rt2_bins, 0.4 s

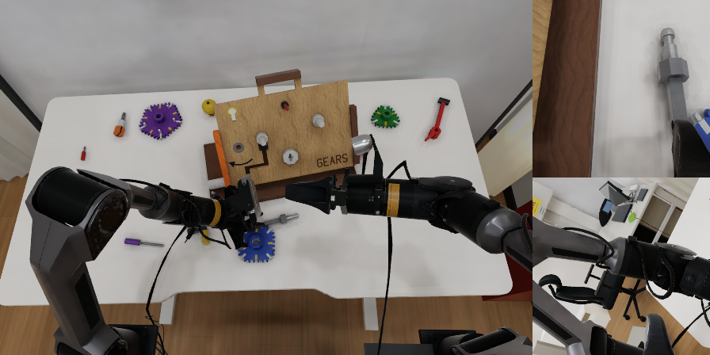R 235 -22 335, 14 98 -17, 43 -21 -88, 39. L 275 63 61, 15 -62 -77, -97 -24 0, 21. Camera 14 -10 873, 41 6 -91, 2 -100 -6

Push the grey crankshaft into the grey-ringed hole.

0 127 127 123 126 133 127 152 128 128 128 128 128 128 205
